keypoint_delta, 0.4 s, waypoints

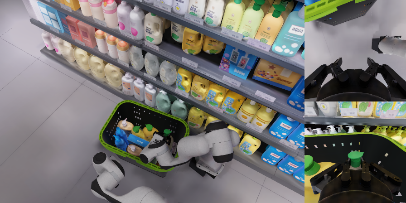R 99 1645 810, 46 49 74, 86 -1 -52, 31. L -253 1547 455, 3 100 -5, 74 -5 -67, 85. Camera 1991, 0 83 55, 100 0 0

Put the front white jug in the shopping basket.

R536505545521524470494521480 L500500500503500497497500503
